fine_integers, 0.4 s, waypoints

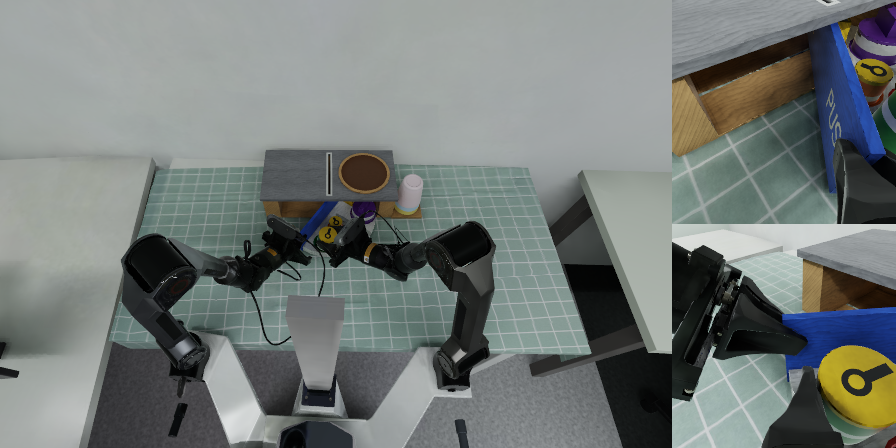R 308 -3 79, 51 78 -36, 83 -56 -5, 50. L 307 70 72, 72 -45 -53, -52 -85 0, 8. Camera -162 -24 914, 52 0 -85, 3 -100 2
30836,-282,7896,-19659,-10070,-13090,4982,30702,6970,7152,24363,-6891,13586,797

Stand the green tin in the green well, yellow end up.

31425,135,8296,-18775,-10483,-13817,750,30762,6955,7152,24444,-6831,13589,208
